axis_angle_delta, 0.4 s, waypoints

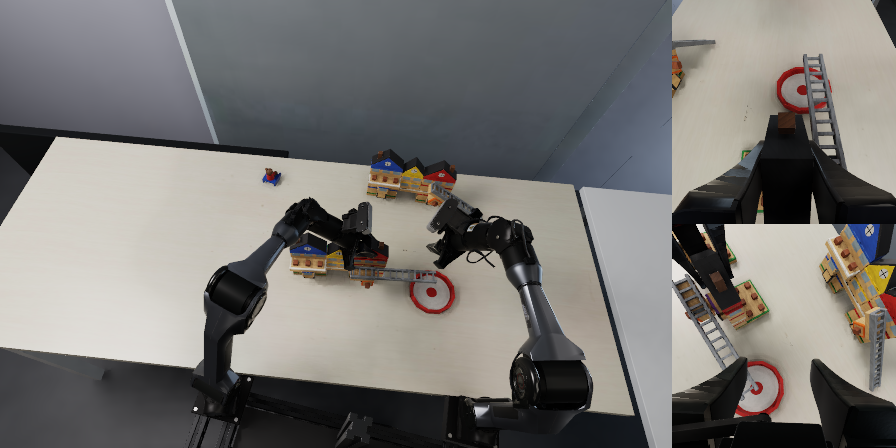R 359 -176 243, 41 39 -82, 83 -54 15, 56. L 355 -22 168, 2 -76 -64, -100 -3 -1, 31. Camera -120 43 1056, 51 3 -86, 10 -99 3

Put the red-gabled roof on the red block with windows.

right position: 0.0 0.1 0.0; rotation: -0.48 0.53 0.70 0.2; gripper: 5.5
left position: 0.2 0.4 -0.1; rotation: 0.69 -0.36 0.62 0.3; gripper: 2.0
